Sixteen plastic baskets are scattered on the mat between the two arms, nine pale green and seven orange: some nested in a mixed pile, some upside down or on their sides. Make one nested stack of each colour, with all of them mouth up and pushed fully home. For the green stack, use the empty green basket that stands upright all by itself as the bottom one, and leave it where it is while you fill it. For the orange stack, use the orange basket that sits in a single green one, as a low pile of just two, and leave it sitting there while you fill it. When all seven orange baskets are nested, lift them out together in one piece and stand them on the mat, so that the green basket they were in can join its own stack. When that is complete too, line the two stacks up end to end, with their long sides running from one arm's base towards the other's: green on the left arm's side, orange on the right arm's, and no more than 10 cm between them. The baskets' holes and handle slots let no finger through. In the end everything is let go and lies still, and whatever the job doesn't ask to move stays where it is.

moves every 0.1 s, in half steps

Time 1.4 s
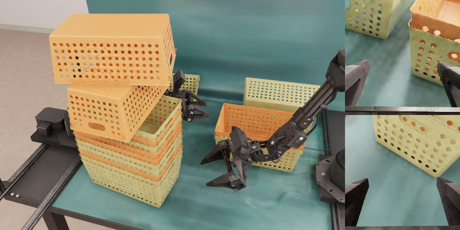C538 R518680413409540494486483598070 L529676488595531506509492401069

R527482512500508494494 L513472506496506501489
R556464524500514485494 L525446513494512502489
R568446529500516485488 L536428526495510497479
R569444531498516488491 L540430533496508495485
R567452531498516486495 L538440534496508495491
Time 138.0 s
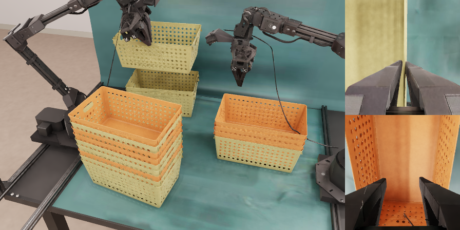C538 R548635467492599490533512594034 L480614496545589506476518405001

R422462479513508527500 L514552565496494501500
R440470483511504520500 L509540549496492501500
R441470485511506520500 L510546545496494501500
R433470486511508522500 L512552544496496499500
R418470480512508525500 L513562559494492500500
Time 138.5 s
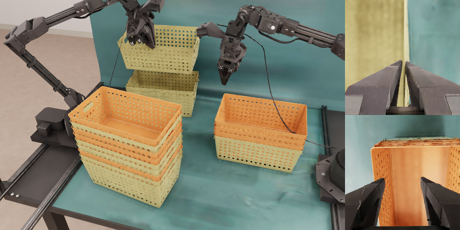C538 R535630462477597498535510593036 L482622508545589507479519404001

R438476484509504520500 L510548543494492500500
R439476486509506520505 L508550533494494502500
R431474486509508522505 L510554526
R416472481512508525500 L508562531
R438478484508506518500 L505546523
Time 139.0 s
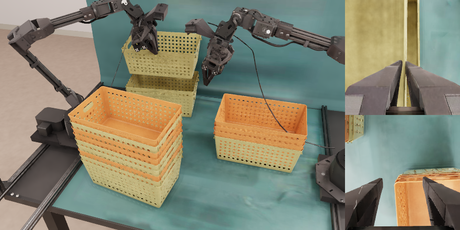C538 R521626456464593504536510593040 L483632516544589508480518404001

R438476484509506520500 L503542510496496499500
R431472486510508524500 L504544499
R418468480511508528500 L503548497
R440474482509504520500 L501536496
R438474482509504522500 L501534496
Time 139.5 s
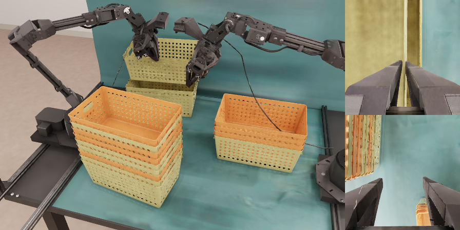C538 R508623452452587511538509592040 L483640517544590508481518404001

R433470486510508524500 L501538496
R418466480512508530500 L501542496
R440472482509504522500 L501532496
R439472480509504522500 L501534496
R432468484509508527500 L501542496
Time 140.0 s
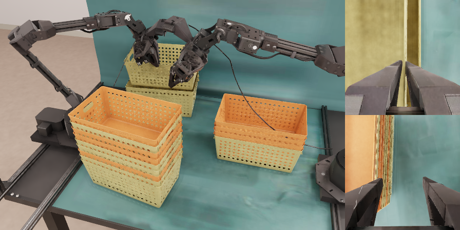C538 R495621447441579518540510591040 L483646517544589508481518404001

R419464477510508530500 L501550497
R441470481507504523500 L501538497
R446470482509504522500 L501548497
R448468489509506522500 L501556496
R448466487508506525500 L501560496
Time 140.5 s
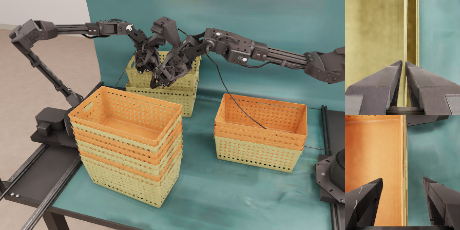C538 R483618443431569524542510590040 L484655517544589508481518404001

R463472489506502519500 L499542496
R480474496504502513500 L499538496
R492476502503502510500 L499536496
R496478506501502508500 L499536498
R495478504500502506500 L499532496
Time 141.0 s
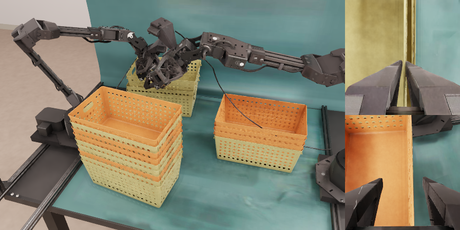C538 R480617442428565526542510590040 L484661517544589508480518404001

R497480503500502506500 L497530497
R497484503 L497528499
R499490504 L497528497
R499490503 L499526498
R500494500 L499520496
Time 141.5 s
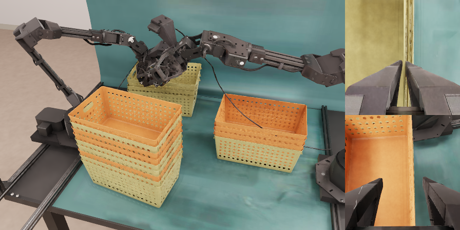C538 R479615442427563526542511590040 L484665517544589508480518404001

R500496500 L497516497
L497512497
L497510497
L497510497
L497508497
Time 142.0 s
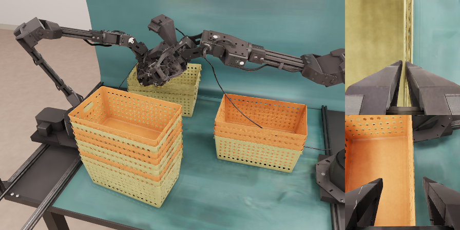C538 R479615442427563526542511590040 L484666517544589507480518404001

L497508499
L498506501
L498504501
hold
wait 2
R501530504
